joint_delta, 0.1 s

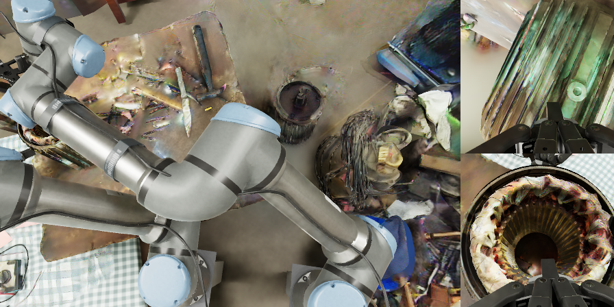R joints -26 -142 -37 -82 116 -78, 390 578 211, -33 31 -89, 61 79 5, 0. L joints 3 -128 -79 -129 52 -42, 276 666 141, 66 -69 -31, 55 72 -42, 0. Camera 81 -15 975, 29 12 -95, 14 -99 -8

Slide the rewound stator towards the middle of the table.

R504498501503502501499 L504492511492504504500
